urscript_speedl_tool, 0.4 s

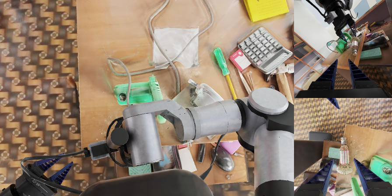R -67 929 27, -27 96 -8, -27 0 96, 66. L -234 937 -21, 80 -4 60, 50 60 -63, 38. Camera 1012, 0 99 17, 100 0 0

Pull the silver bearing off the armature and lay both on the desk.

speedl(in_tool([-0.014, 0.004, 0.045, 0.00, 0.00, 0.00]), a=5) # right
rq_move(92) # right
speedl(in_tool([0.000, 0.000, 0.000, 0.00, 0.00, 0.00]), a=5) # left
rq_move(161) # left
